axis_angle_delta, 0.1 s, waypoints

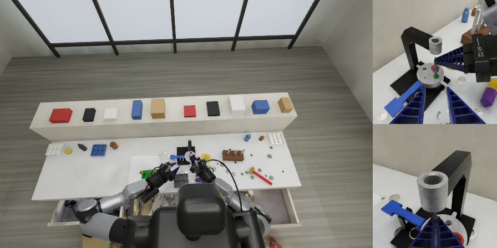R 436 -30 121, 83 50 -24, 51 -86 -1, 5. L 361 65 187, 61 -70 -38, -76 -65 0, 30. Camera 31 19 1317, 49 -2 -87, -5 -100 0

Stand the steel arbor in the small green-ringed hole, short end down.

right position: -0.1 -0.1 -0.2; rotation: 0.55 0.82 -0.14 0.5; gripper: 0.0
left position: 0.1 0.0 0.1; rotation: -0.40 0.57 -0.72 0.3; gripper: 3.0
